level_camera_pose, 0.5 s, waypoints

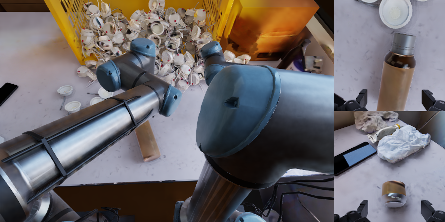R 328 672 411, 51 80 -32, -54 0 -84, 87. L -85 634 321, -8 95 -30, 85 22 48, 88. Camera 759, 2 87 50, 100 -3 0
R582668353551580468446500416087 L479658330492595470585522548088

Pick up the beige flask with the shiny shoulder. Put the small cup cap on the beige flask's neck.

R591684346551580468446501416087 L479680326491594466592521534088
